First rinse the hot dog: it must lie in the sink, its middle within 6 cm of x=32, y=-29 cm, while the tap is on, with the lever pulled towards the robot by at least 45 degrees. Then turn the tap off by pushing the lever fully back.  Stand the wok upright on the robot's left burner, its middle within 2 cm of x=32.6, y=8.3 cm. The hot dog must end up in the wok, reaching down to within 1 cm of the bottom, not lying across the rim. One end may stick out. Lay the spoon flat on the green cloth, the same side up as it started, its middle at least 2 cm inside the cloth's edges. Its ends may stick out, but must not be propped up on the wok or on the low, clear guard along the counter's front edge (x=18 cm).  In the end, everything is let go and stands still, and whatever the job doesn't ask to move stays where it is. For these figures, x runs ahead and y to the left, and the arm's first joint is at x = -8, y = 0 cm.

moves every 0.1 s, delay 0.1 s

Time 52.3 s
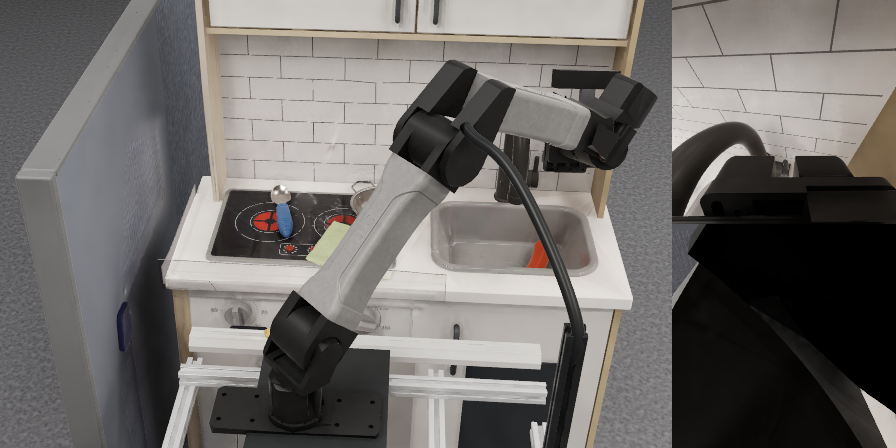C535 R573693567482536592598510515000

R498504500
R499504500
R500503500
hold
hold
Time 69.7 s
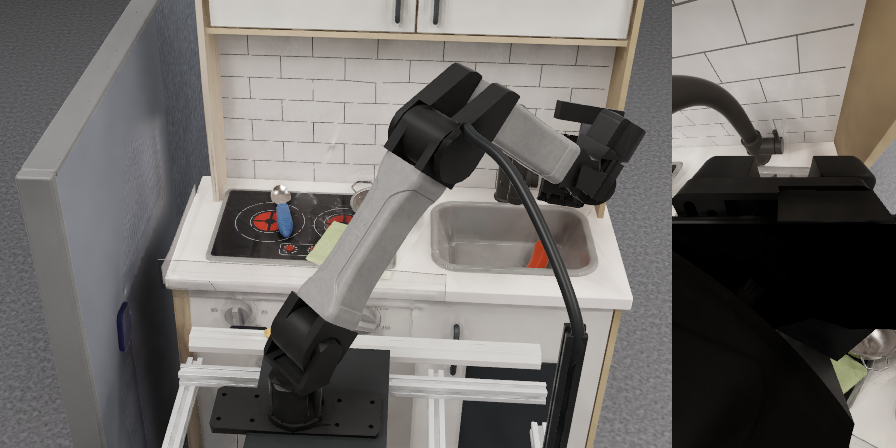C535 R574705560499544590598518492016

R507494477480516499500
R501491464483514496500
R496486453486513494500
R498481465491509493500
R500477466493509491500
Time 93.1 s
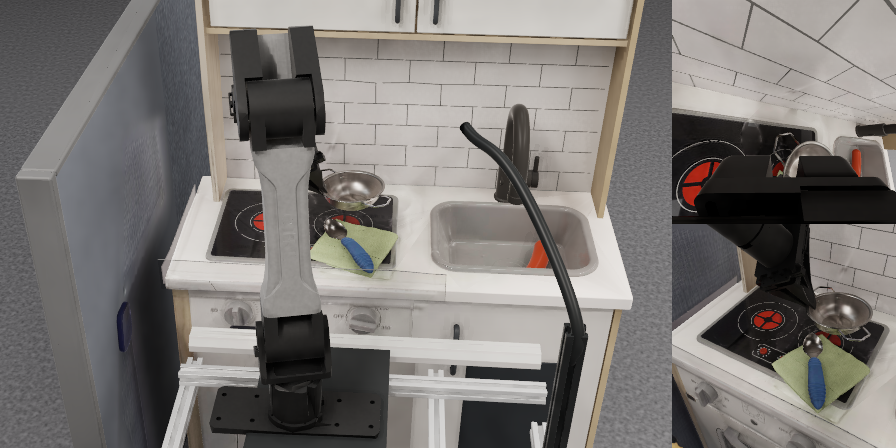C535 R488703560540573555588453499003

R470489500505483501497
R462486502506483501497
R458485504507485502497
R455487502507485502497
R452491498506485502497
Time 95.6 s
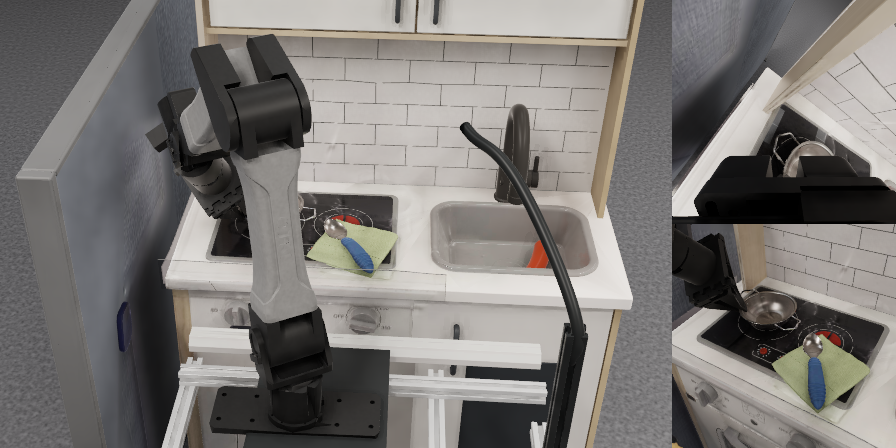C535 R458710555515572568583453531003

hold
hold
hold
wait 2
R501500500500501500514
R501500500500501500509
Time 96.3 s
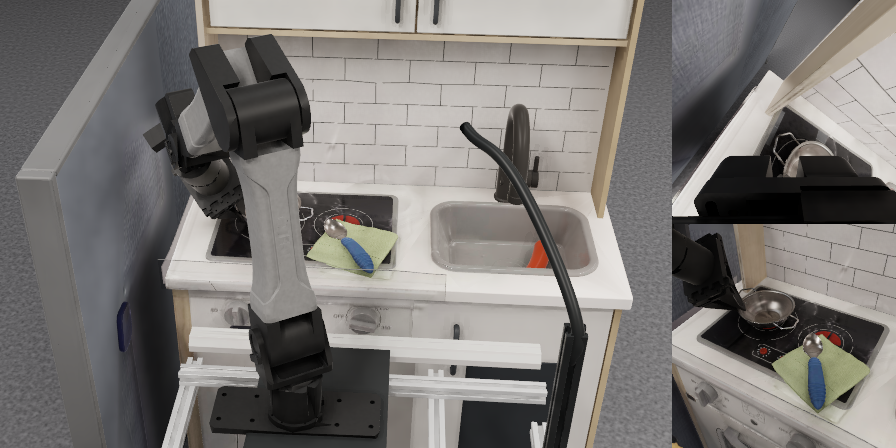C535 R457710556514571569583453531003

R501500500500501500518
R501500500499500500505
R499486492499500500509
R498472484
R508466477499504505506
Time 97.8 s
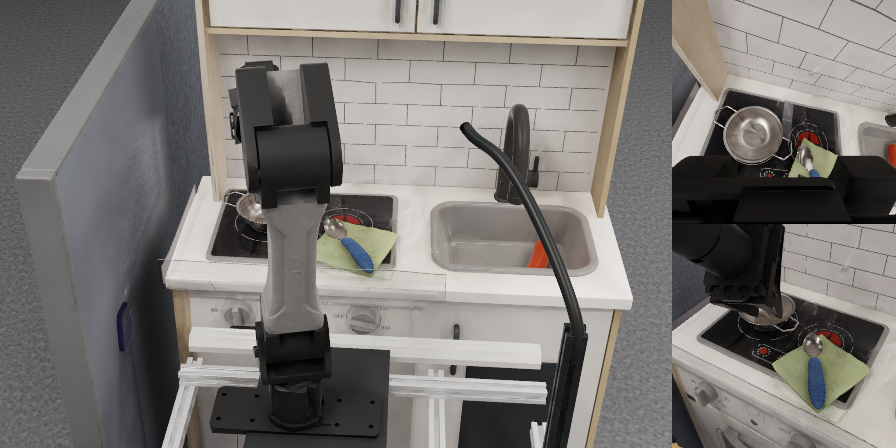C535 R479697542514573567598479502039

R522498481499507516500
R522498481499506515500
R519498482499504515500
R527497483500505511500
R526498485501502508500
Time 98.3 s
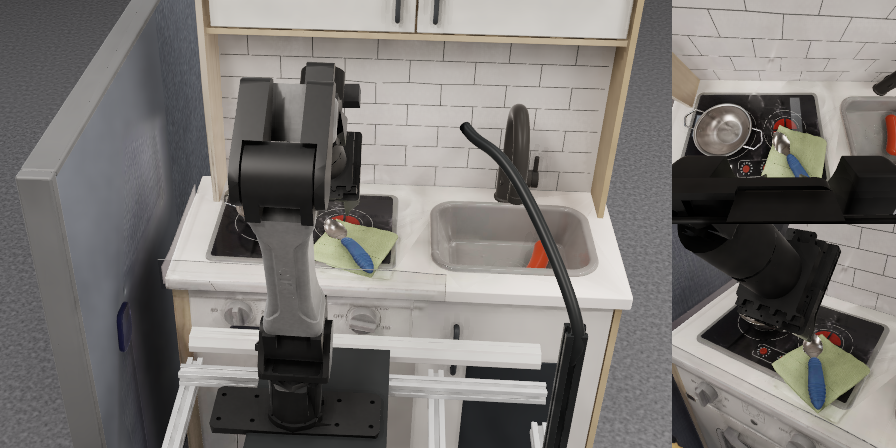C535 R494697536513575565599496485041

R530500484501501507500
R523499486501499505500
R523499488502499504500
R525500490502499504500
R531501489503500504500
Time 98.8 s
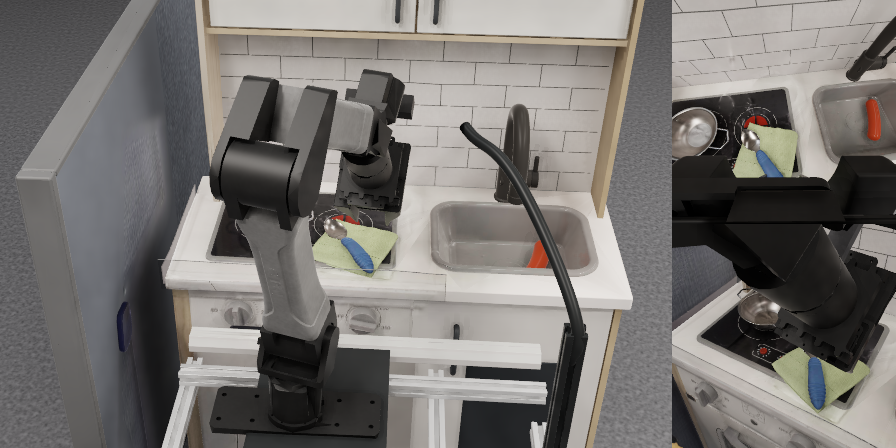C535 R508698531514575565597502477041

R526501492502500503500
R526501495503499503500
R529499497504498503500
R536497498505499502500
R532493501506500501500
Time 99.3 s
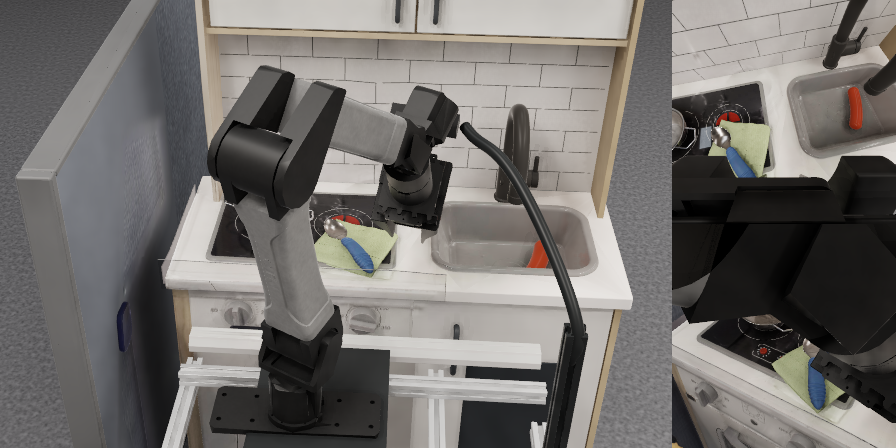C535 R520701525515577562595506470041

R532488506507499499500
R535487507508499500500
R543489506507501500500
R537490504506501499500
R535491508506500499500
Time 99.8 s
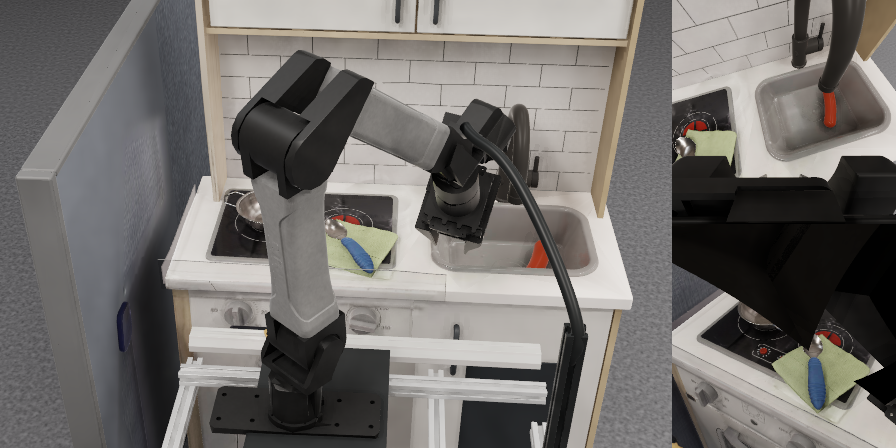C535 R537703522519576562592509462041

R536491512506500500500
R543492514506501500500
R537491511505501499500
R536491514504501499500
R536492519503500499500
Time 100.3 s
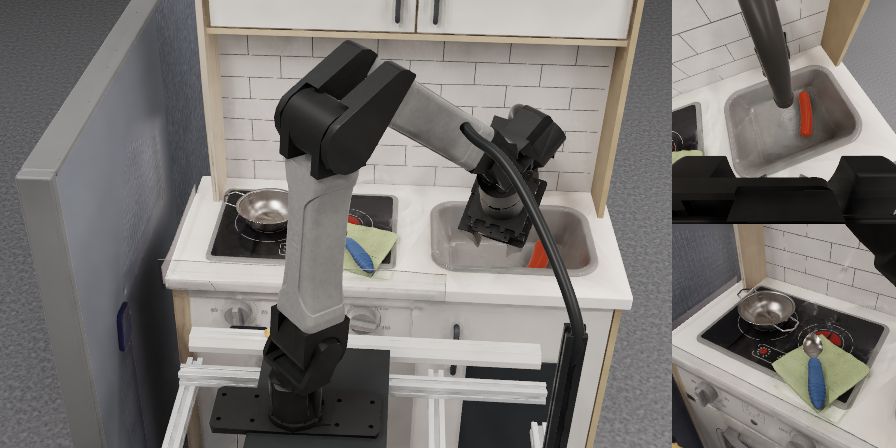C535 R550704524521575563590510458041

R540494521502500500500
R532495514
R525496511500501501500
R519497510
R518497511500500502500
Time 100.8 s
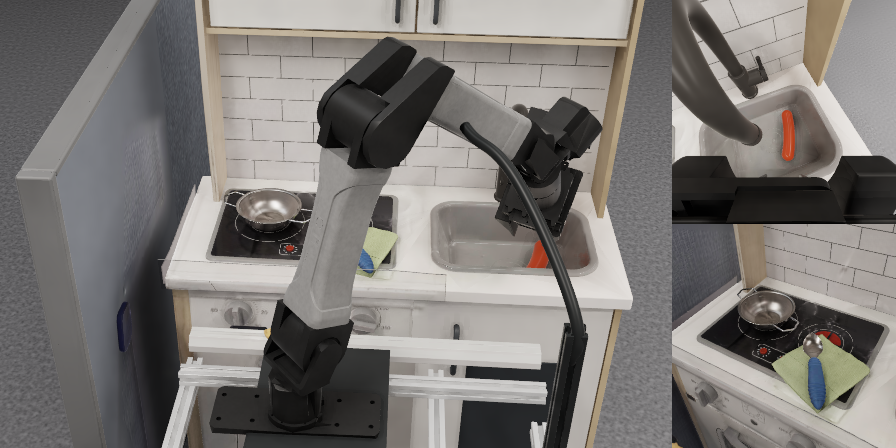C535 R563705531523574563589510456041

R516498509500501502500
R513498506
R510497504
R510497503499501502500
R510497502
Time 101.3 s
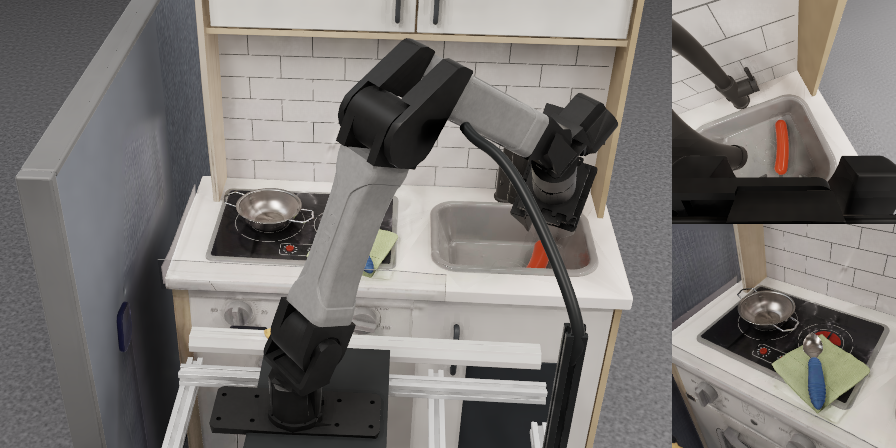C535 R569705535523574563589510456041

R510497502
R509497502499502502500
R507497500499502502500
R506497499
R503496498
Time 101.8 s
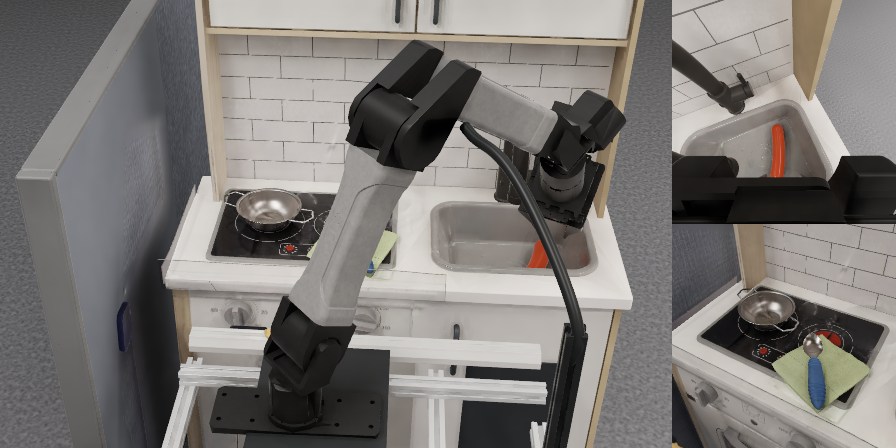C535 R571706536523575562589510456041

R503496498
R503496498
R503496498
R503497498
R501498498
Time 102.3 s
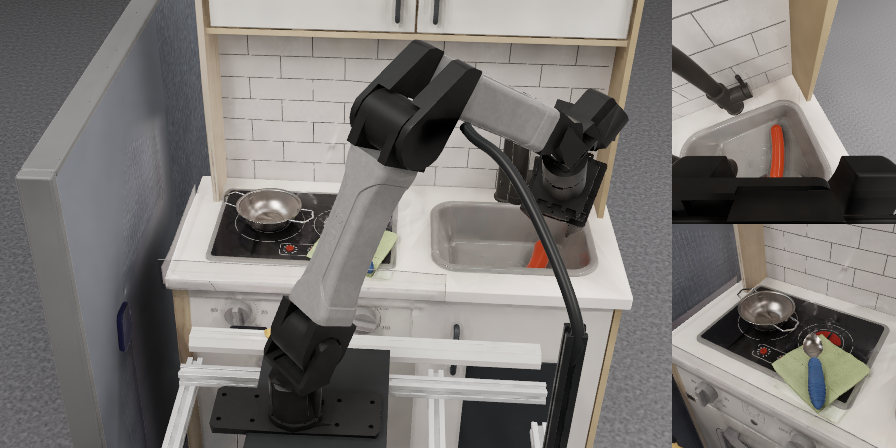C535 R572705536523575562589510455041

hold
hold
hold
hold
hold
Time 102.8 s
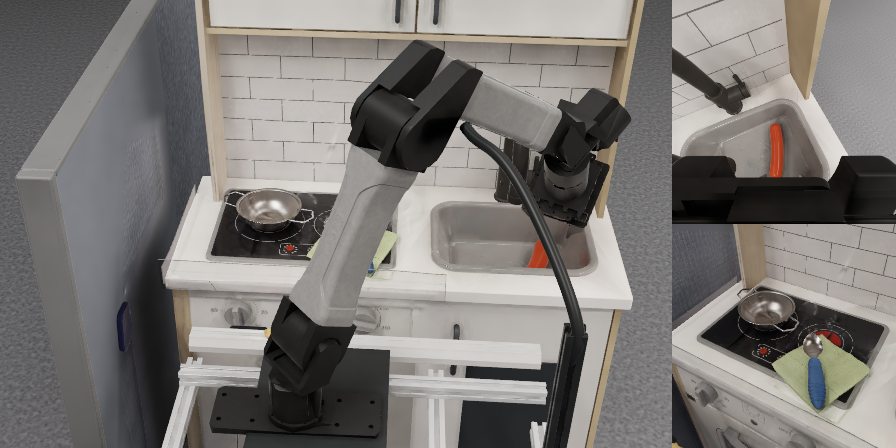C535 R572705535522576561588511454041

R510503512500499500500
R521506522499497501500
R520506522499497500500
R512515522498496501500
R503523521497496502500
R494533522497496502500
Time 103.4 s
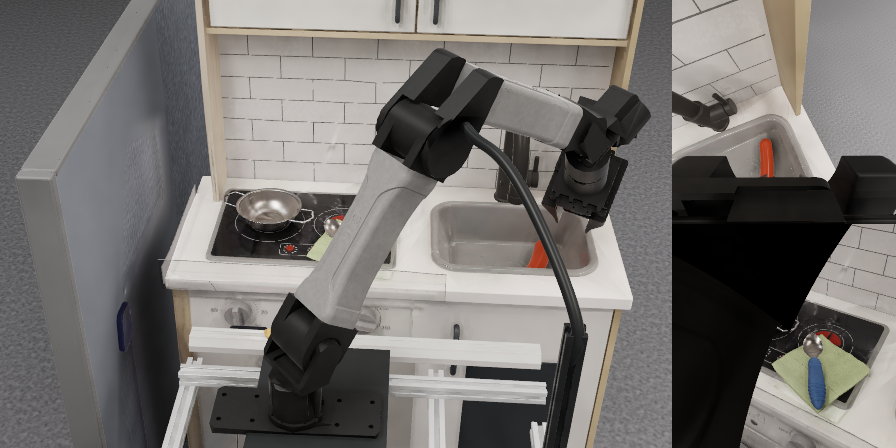C535 R581707542522576561588511454041

R485539520498496501500
R483530512
R486525510
R491522508501500497500
R492523508502500497500
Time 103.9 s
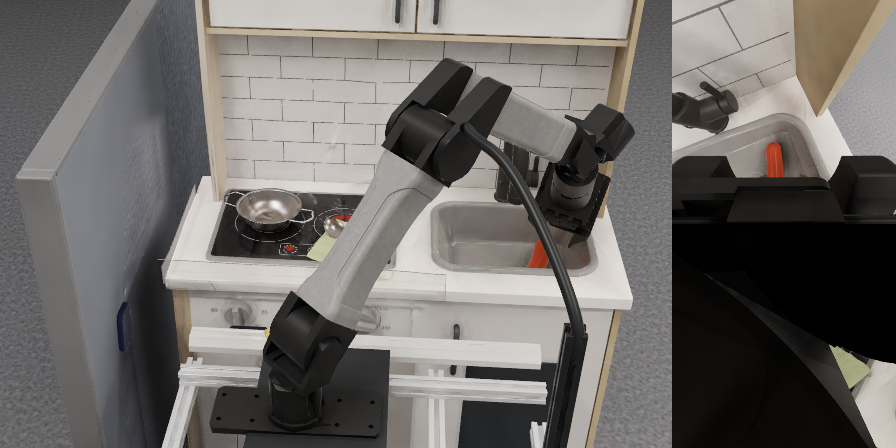C535 R577719548518578560590513458041

R491523508
R493517507
R495514506
R496513504
R496514503
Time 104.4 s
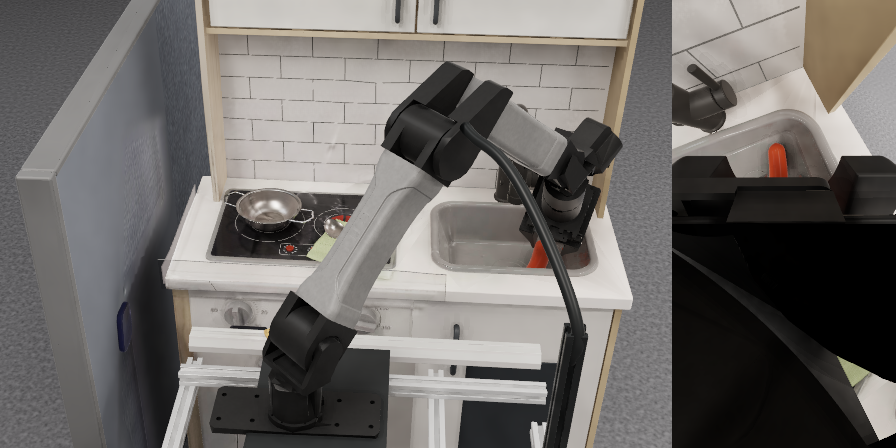C535 R575724549518577562590512458041

R494517502
R492518502
R491518502
R492514502
R494511502
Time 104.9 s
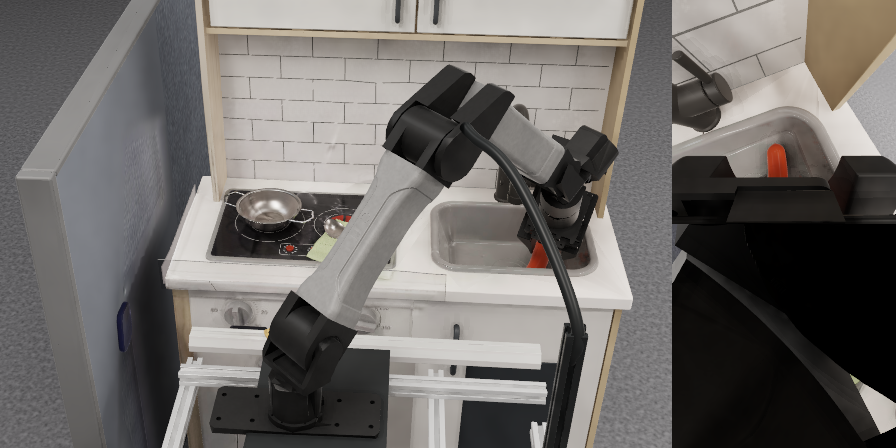C535 R574727550518577562590512458041

R495508502
R496507501
R495508501
R495508501
R495507500
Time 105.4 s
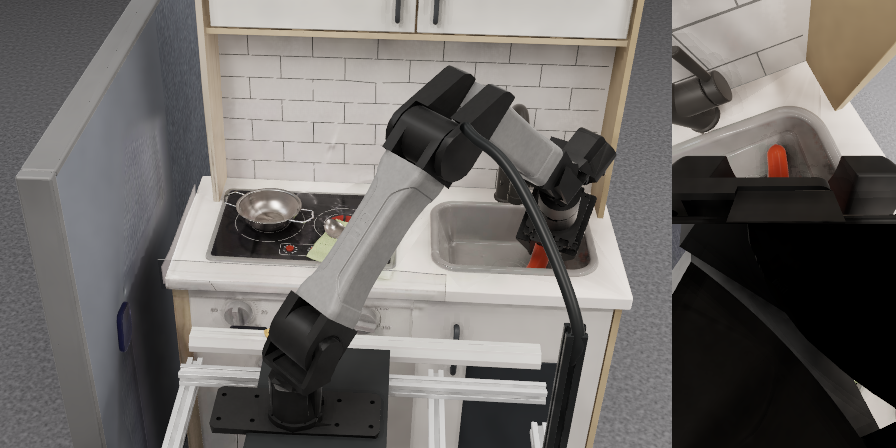C535 R574728550519576562590512458041

R496505500
R499502500
hold
hold
hold
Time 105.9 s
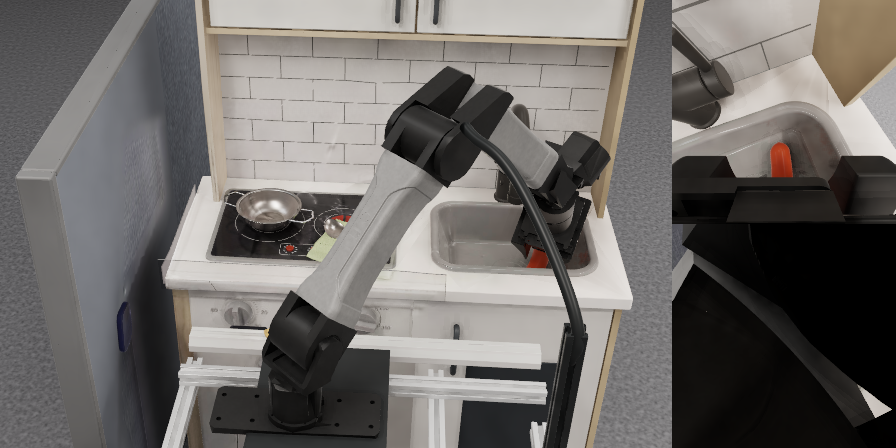C535 R573730550519577561590511458041

hold
hold
R500499500500500500487
R500499499500500500487
R500499500500500500483
R500499500500500500492
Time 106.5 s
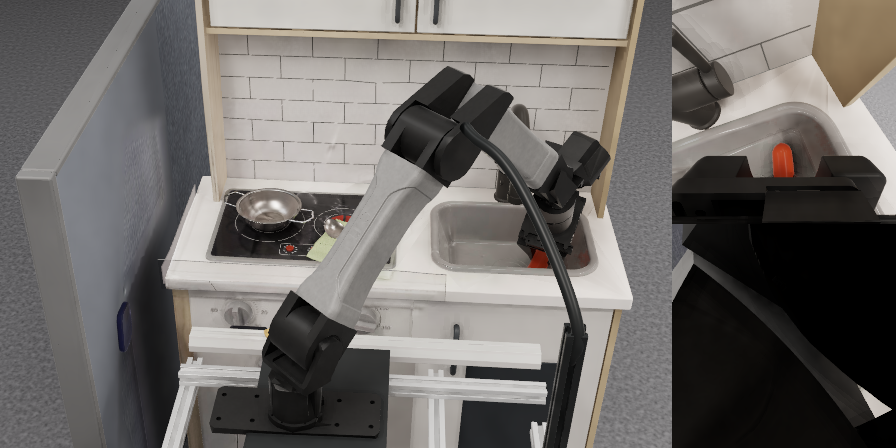C535 R573730550519577561590511458023

R500499500500500500493
hold
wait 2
R500499500500500500490
R500499500500500500490
R504488498500500500490
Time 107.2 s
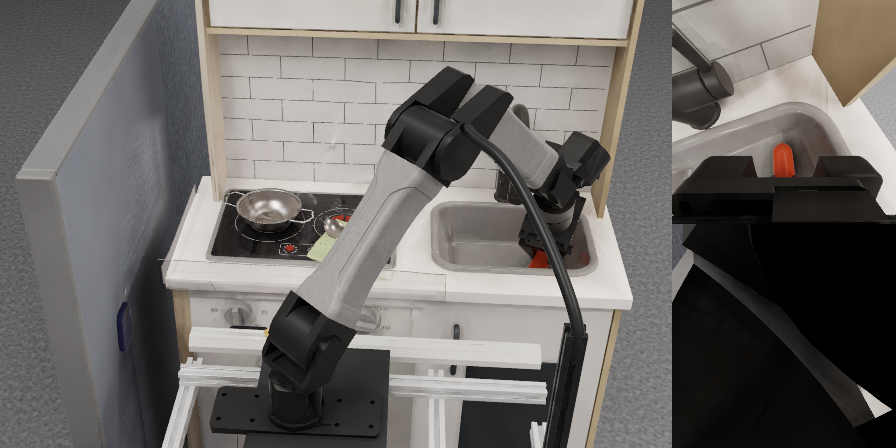C535 R573730550519577561590511458018

R508477496
R514464493
R519451492500500499490
R524441488
R523437484501500498490
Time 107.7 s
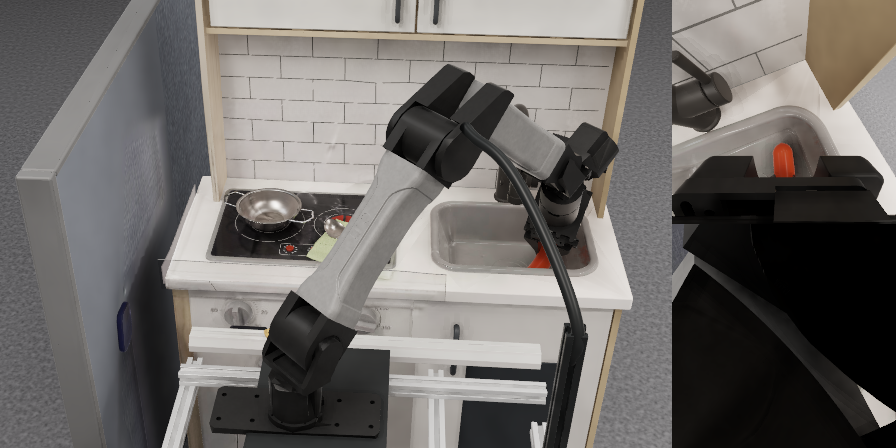C535 R575725549518579559589512457018

R506440477502500498490
R491445472504501498490
R482456475504500498490
R475467475505500498490
R473476476505501498490
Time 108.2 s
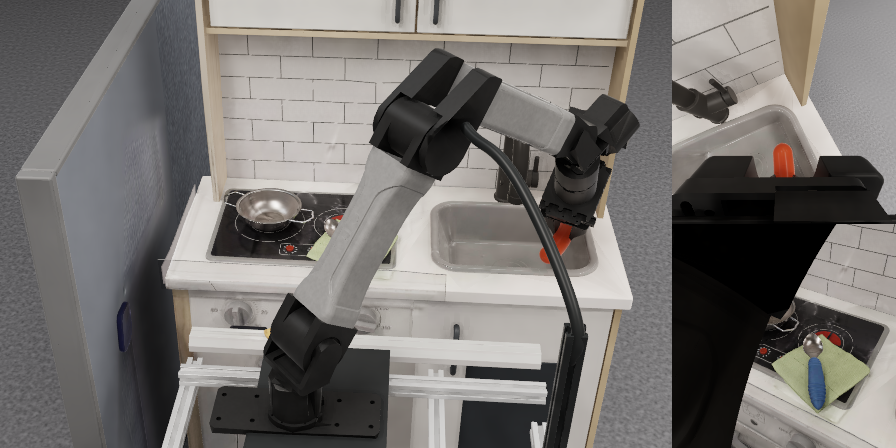C535 R576710539522578559588510453018

R473480477506501498490
R474477481507499496490
R476472485509497494490
R473470485509495494490
R482473490508495494490
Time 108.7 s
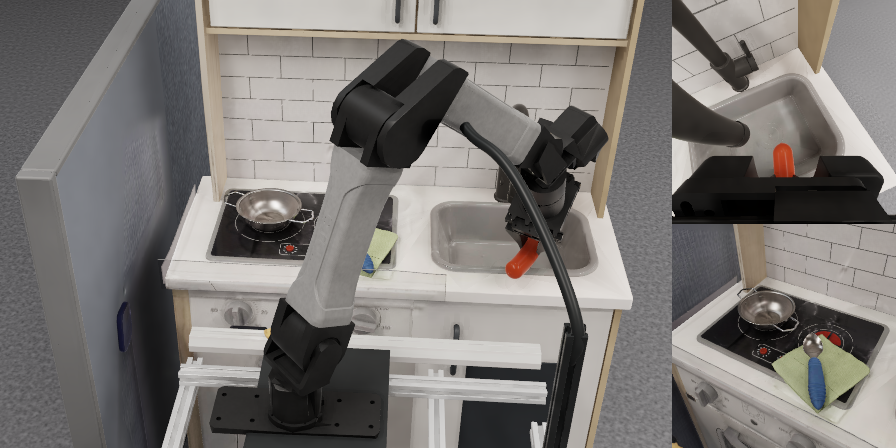C535 R560708528520578559588513453018

R479476493508494494490
R474479493507493495490
R463481490506493496490
R472481495506494496490
R470481501506492495490
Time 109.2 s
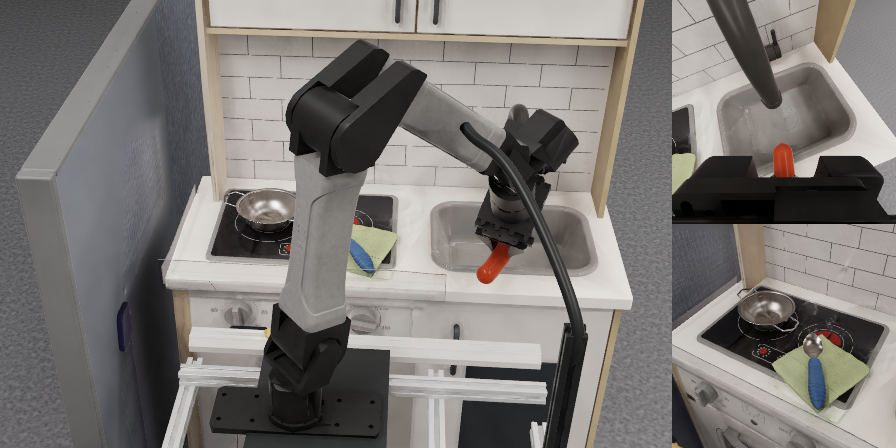C535 R549705522519576562589513456018

R466483506505491496490
R457485505504489497490
R466485505503491497490
R466486505503493498490
R463489505502493499490
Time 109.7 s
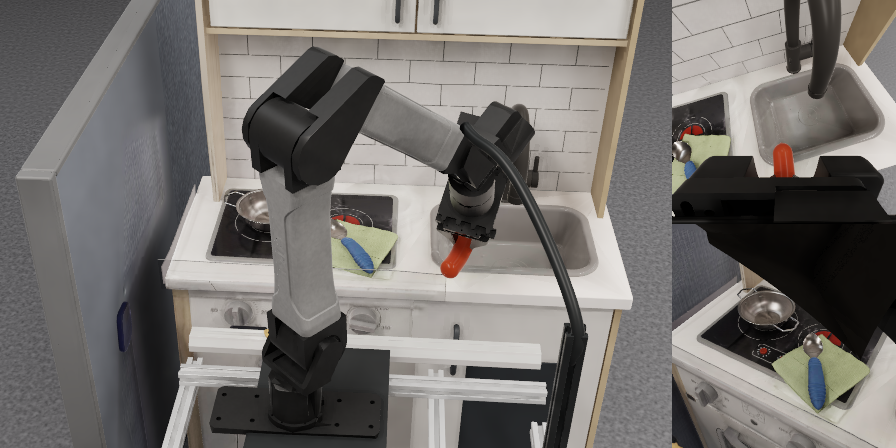C535 R535701524515573566594511467018

R455492505501493500490
R466492503500495500490
R467492503500497500490
R466493502500497500490
R458493502499496500490
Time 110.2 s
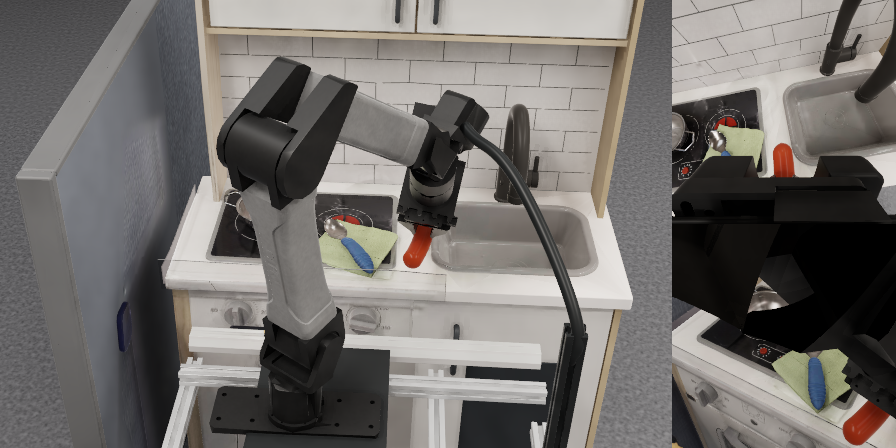C535 R522700527509573567596511475018

R466493502500497500490
R468493503500498500490
R467495503499498500490
R461496505499497500490
R468496504
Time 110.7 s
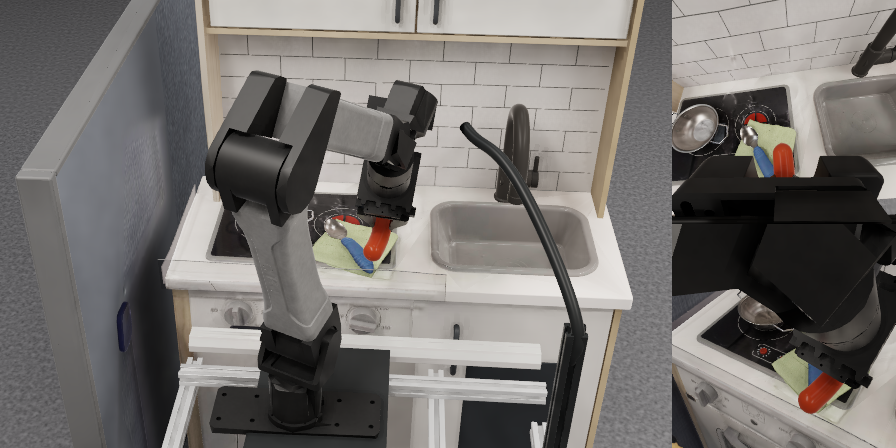C535 R504699531502574567598510485018

R470496505500499500490
R469496507500499500490
R464495511501499499490
R471494510
R474494514502500500490
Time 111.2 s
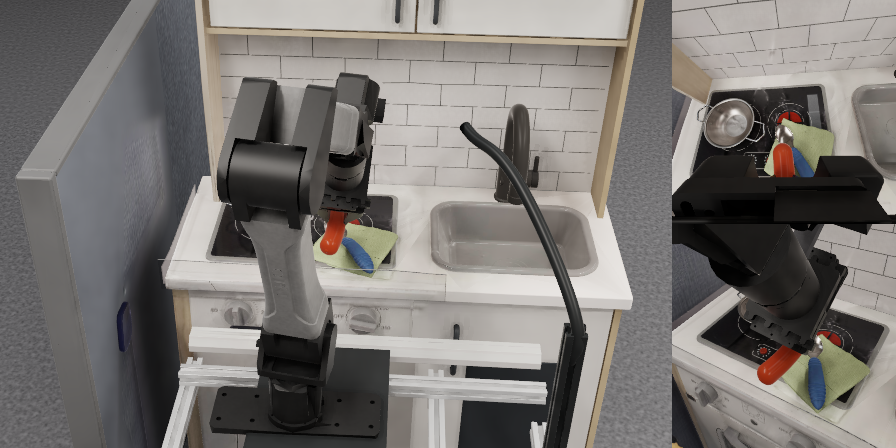C535 R488699535496576565599511493018

R474493518503500500490
R471493523503500499490
R474490523504499500490
R479486525506500500490
R484485524506501500490
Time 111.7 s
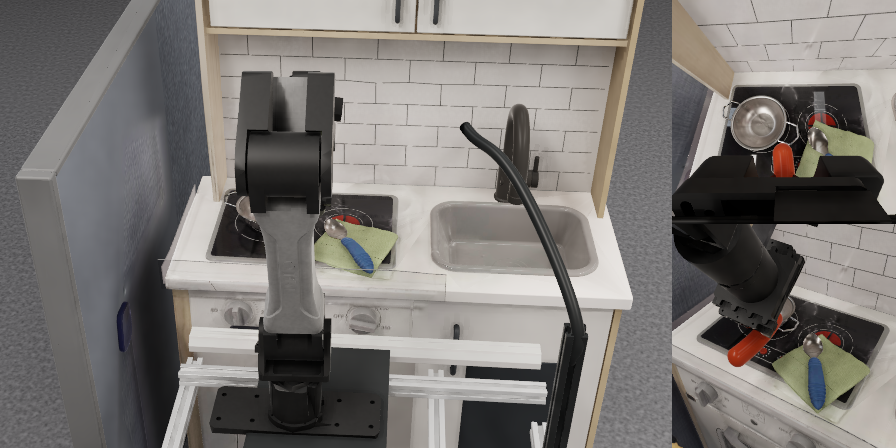C535 R477701538494578563599511496018

R484486522506501500490
R484487520505500500490
R487488517505500500490
R491488516505500500490
R492488515505500500490
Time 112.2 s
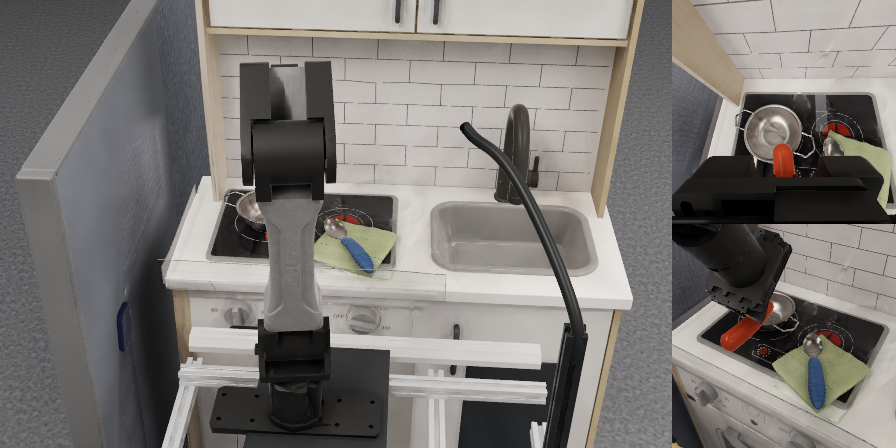C535 R472701543494577563599510497018

R491487515505500500490
R491487515505500500490
R490487515505500501490
R493488514505500501490
R496488512505500501490
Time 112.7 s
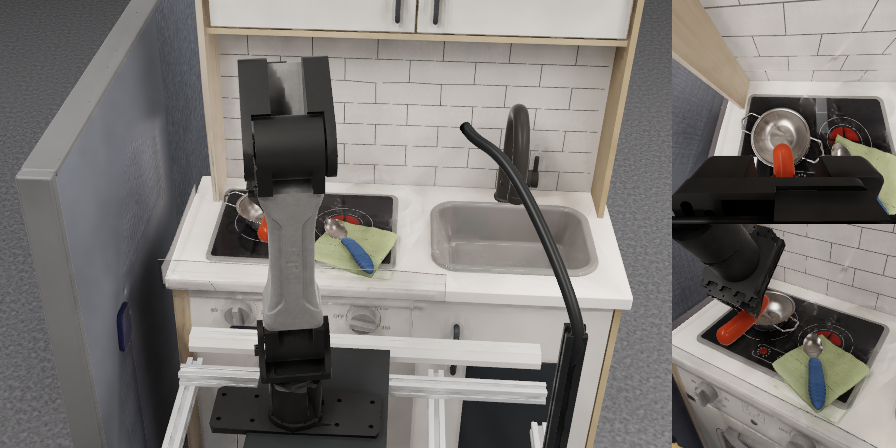C535 R469701544494577563599510498018

R498488511504500500490
R498488511504500500490
R498488510504500500490
R498489509504500500490
R498491507504500501490
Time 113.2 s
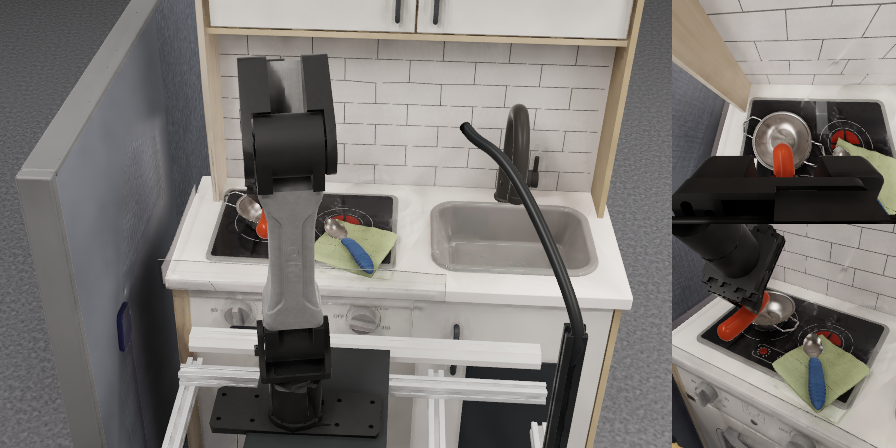C535 R469700546494576565599510498018

R499493505
R499495503
R500496502
R500497501
R500497501
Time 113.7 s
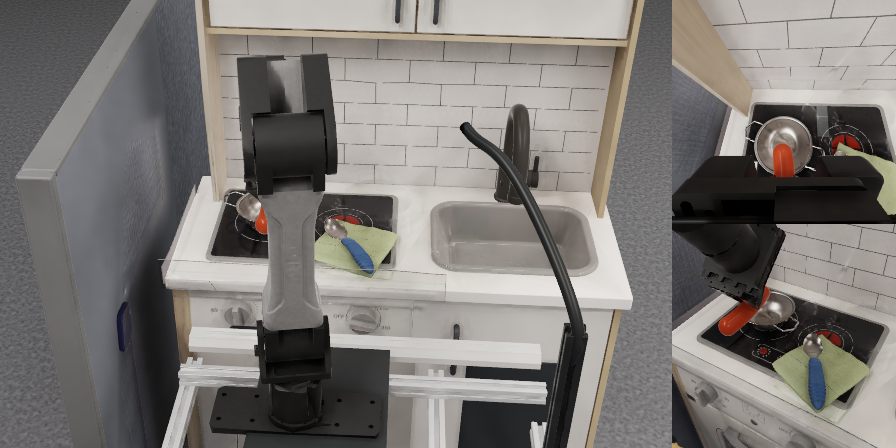C535 R469699547494575566599510498018

R500497500
R500497500
R500498500
R500498500
hold
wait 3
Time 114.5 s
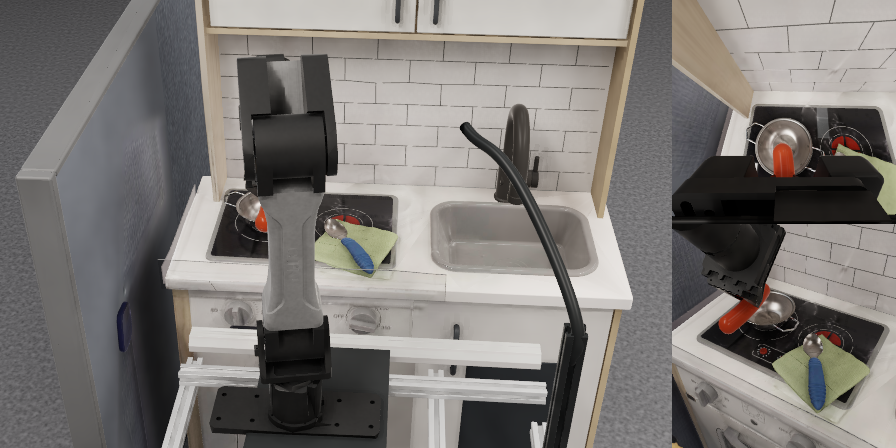C535 R469698547494574567599510498018

hold
R500500515506500499490
R499499530512500499490
R498499542518500500490
R499505544518500499490
R500509533513500499490
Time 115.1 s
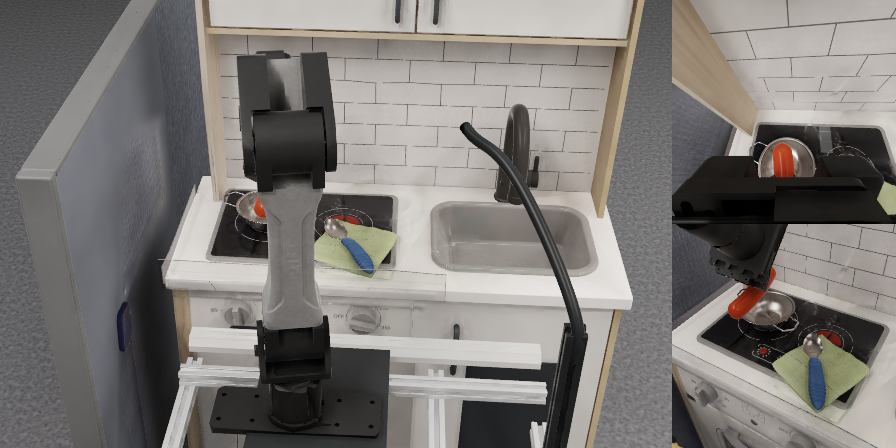C535 R468695556493564576599512499018

R501516525512500498490
R502520519511500498490
R502524516510500497490
R502522511506500497490
R503520506504500497490
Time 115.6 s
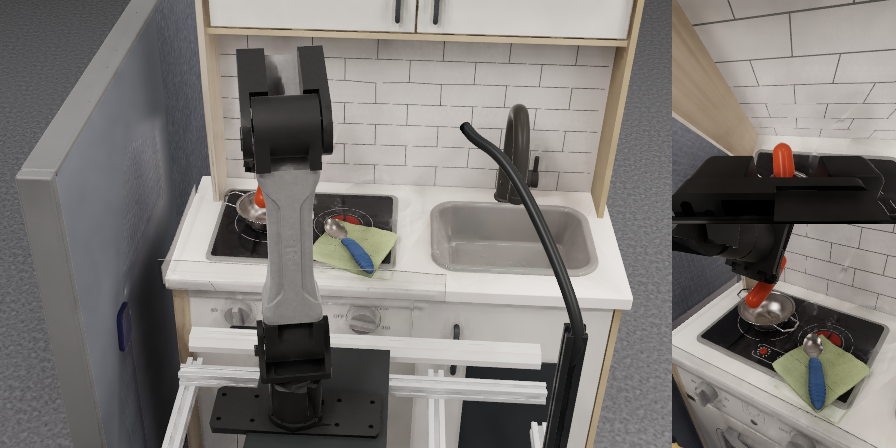C535 R467697567493549587599512501018

R503519503503500497490
R503523499502500497490
R503529496
R504530495498500497490
R503528495498500497490
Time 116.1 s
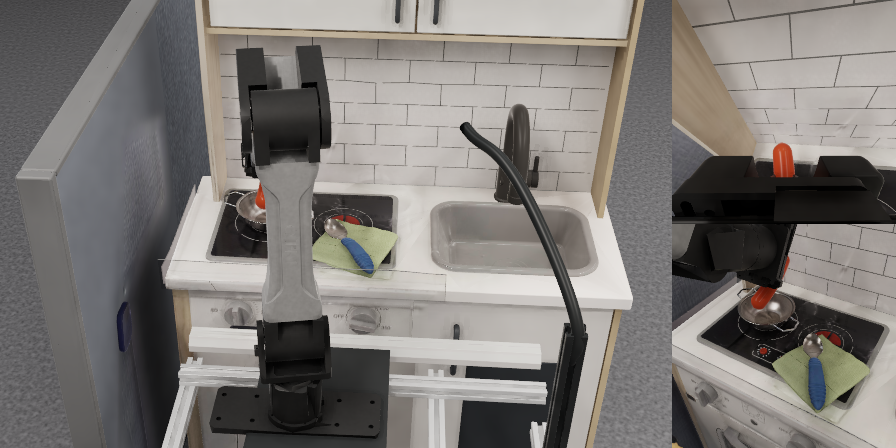C535 R467699569493543590599512502018

R503526495
R503524494498500497490
R503522493497500497490
R503521493496500497490
R503521493496500497490
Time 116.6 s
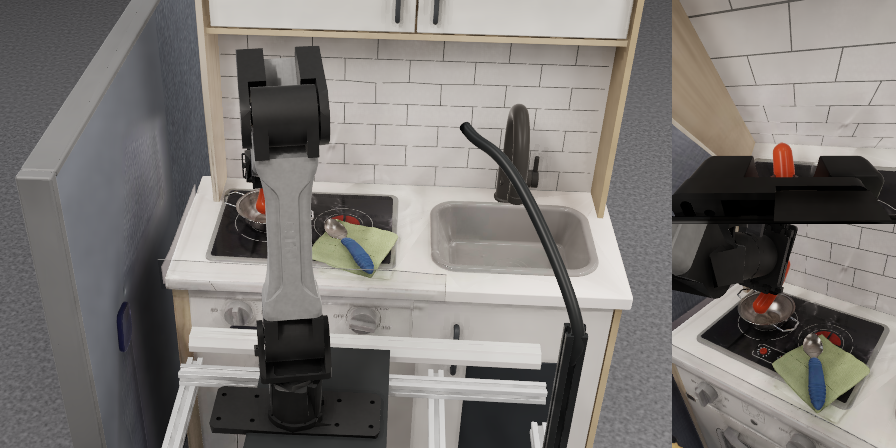C535 R467700570493540591599512502018

R503521492495500497490
R503522492495500497490
R503521492495500498490
R502514494496500498490
R501505498
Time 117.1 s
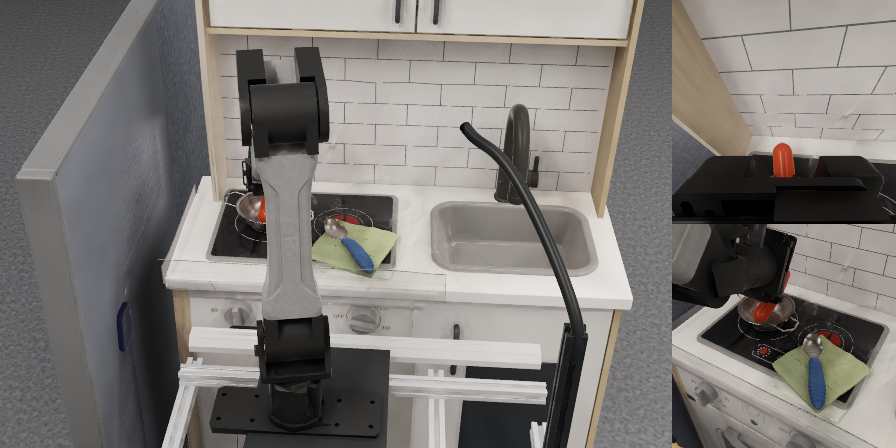C535 R468706568494544589600510502018

hold
hold
R500499500500501500514
R500499500500500500511
R500499500500500501521
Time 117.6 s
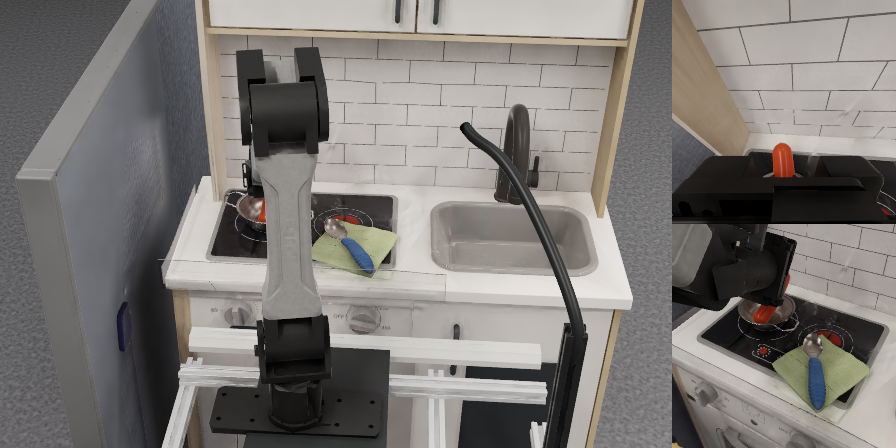C535 R468706568494544590600509502025

R499499500500500501508
R499487493500500501507
R498475487
R498468477494500501504
R498465472490500501505
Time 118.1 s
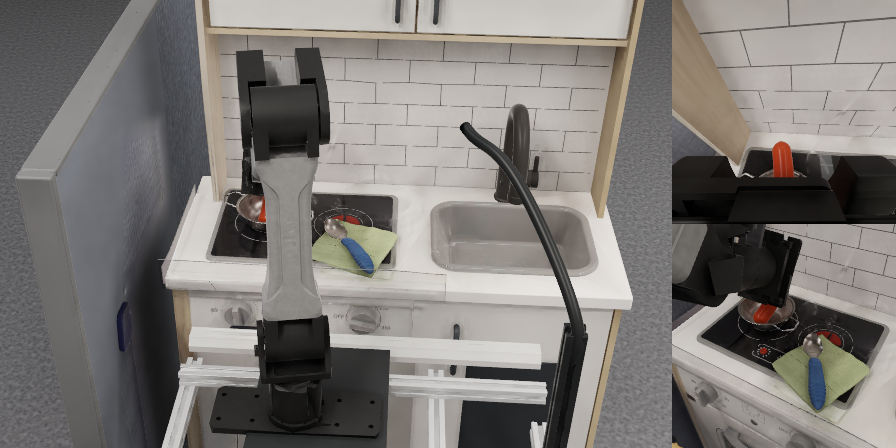C535 R468701565495545589600509502041

R498477467483500502511
R498487468479500502508
R499497467478500502505
R498503473482500502500
R498502475484500503507
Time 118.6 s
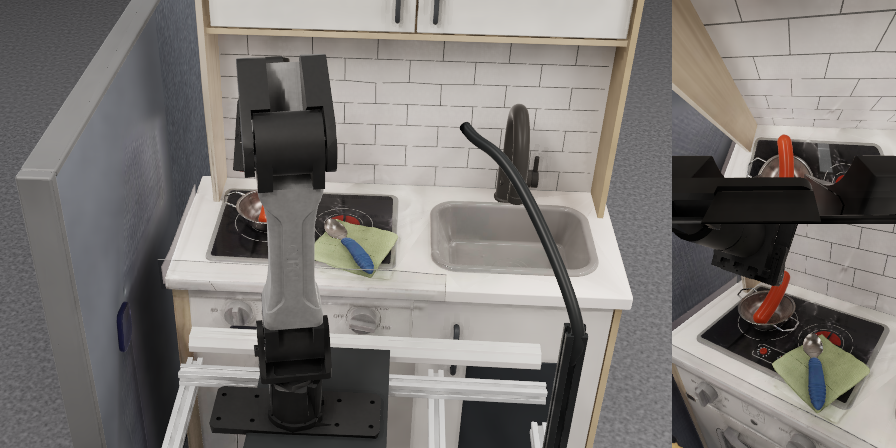C535 R469693557495559580600509499052

R498497479487500503507
R497490483490500503505
R496487486493500504500
R496486488494500504500
R496487488494500504500
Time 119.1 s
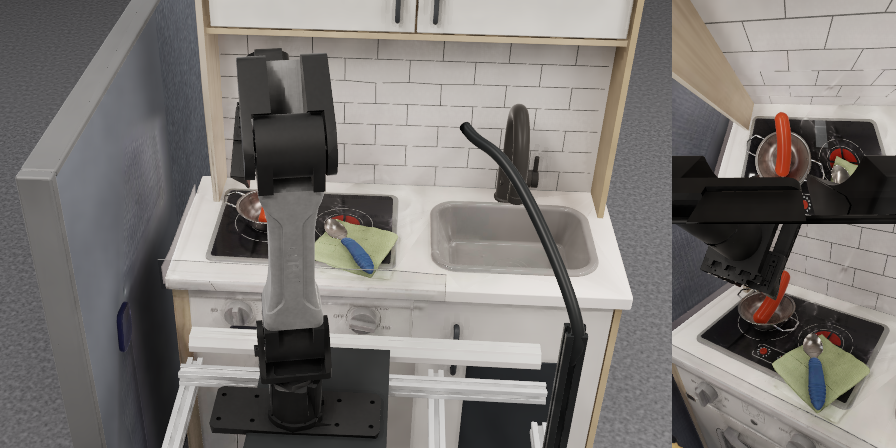C535 R469695550496571571600509497060

R496486489494500504500
R496486491496500504500
R496487494498499504500
R496488496500499504500
R496488499501499504500
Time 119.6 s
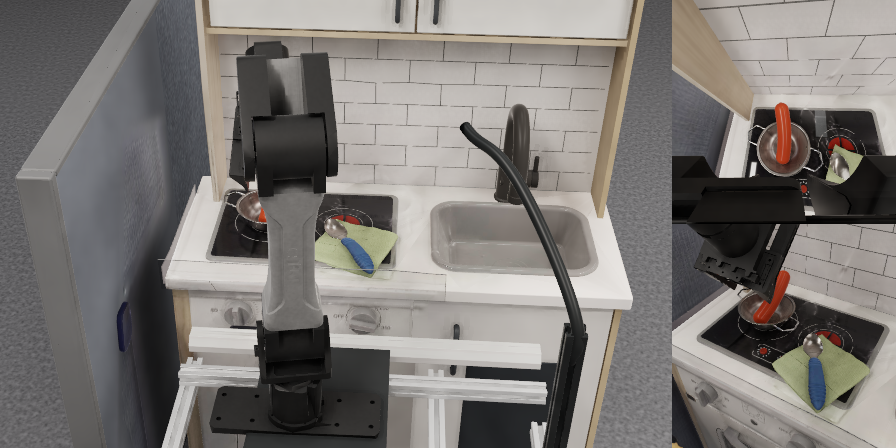C535 R469694547495575566600509497060

R495487501502500503500
R495486502503500503500
R496487503503500503500
R498491502502500502500
R499497501
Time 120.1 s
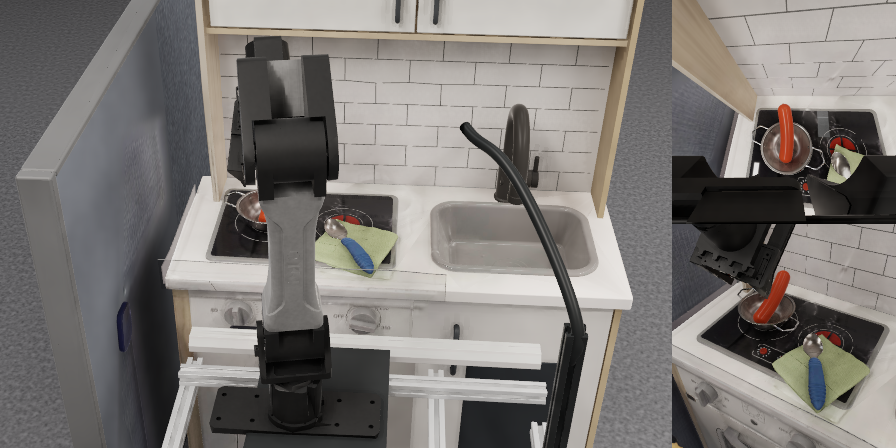C535 R468691548493574567599512497060

hold
R500503498
R500502499
R500502499
hold
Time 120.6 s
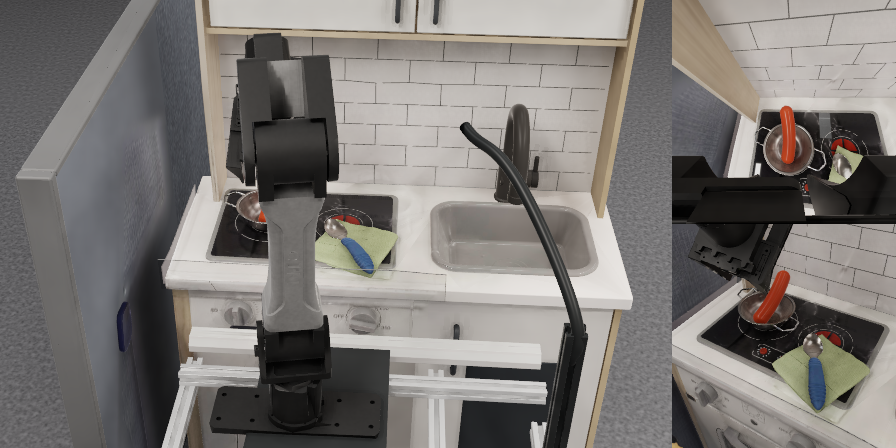C535 R467691547492574567599512498060

hold
hold
hold
hold
hold
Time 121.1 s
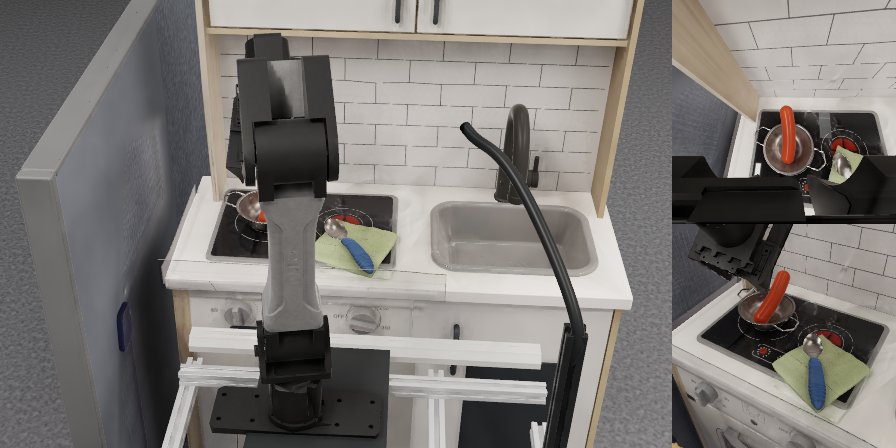C535 R467691547492574567599512498060

hold
hold
hold
hold
hold
